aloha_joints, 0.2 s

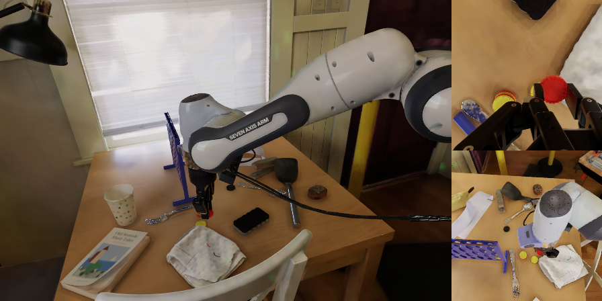R joints 0 60 0 -61 -1 122 -13, 781 3 66, 2 -1 -100, -25 97 -1, 30. Camera 418 521 595, 43 -77 -47, -89 -45 -7
[0.004, 1.044, -0.001, -1.056, -0.013, 2.125, -0.225, 0.35]

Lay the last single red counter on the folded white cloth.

[0.042, 1.000, 0.001, -1.125, -0.016, 2.156, -0.181, 0.00]
